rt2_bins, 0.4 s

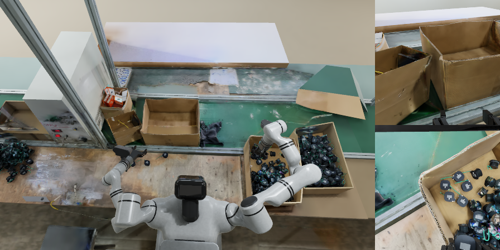R 348 -364 230, 6 -3 -100, -49 -87 0, 36. L 421 328 111, 77 -21 -60, -28 -96 -2, 66. Camera -152 6 1323, 53 2 -85, 3 -100 0

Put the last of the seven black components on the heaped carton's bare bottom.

0 134 105 90 128 128 116 255 128 128 128 128 128 128 0
